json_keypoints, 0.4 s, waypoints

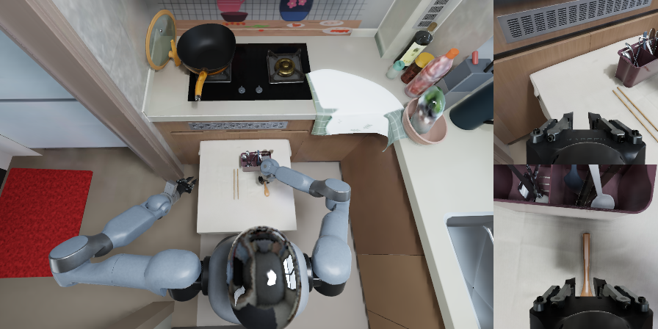R 451 -102 35, 0 1 -100, 14 -99 -1, 26. L 437 300 215, 62 -35 -71, -49 -87 0, 23. Camera 64 31 1416, 35 -2 -94, -3 -100 1
{"right": {"points": [451.7, -103.1, 155.1, 448.0, -79.1, 35.4, 454.5, -124.4, 34.8]}, "left": {"points": [363.2, 342.3, 299.6, 426.5, 281.7, 214.8, 447.7, 319.0, 214.8]}}

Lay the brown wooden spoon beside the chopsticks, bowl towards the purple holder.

{"right": {"points": [458.9, -105.2, 134.9, 455.9, -82.1, 14.9, 462.4, -128.4, 14.9]}, "left": {"points": [363.6, 341.8, 298.6, 426.8, 280.9, 214.0, 448.2, 318.8, 213.9]}}
